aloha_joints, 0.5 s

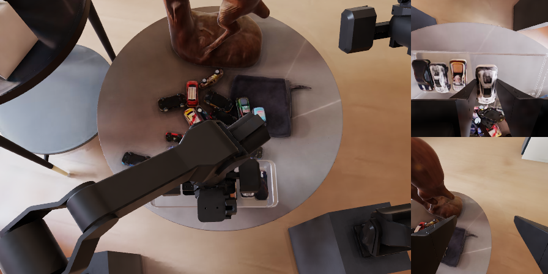R joints 0 69 73 -43 -1 0, 351 -305 284, 77 2 -63, 2 -100 -1, 86. L joints -62 108 78 -61 0 125, 161 8 54, 0 0 -100, 13 99 0, 24. Camera 15 40 748, 34 -6 -94, -17 -99 0
[-1.079, 1.885, 1.364, -1.057, 0.000, 2.186, 0.28, 0.003, 1.211, 1.281, -0.759, -0.024, -0.005, 1.00]

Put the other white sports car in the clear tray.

[-1.093, 1.963, 1.328, -0.943, 0.000, 2.167, 0.00, 0.003, 1.211, 1.281, -0.759, -0.024, -0.005, 1.00]
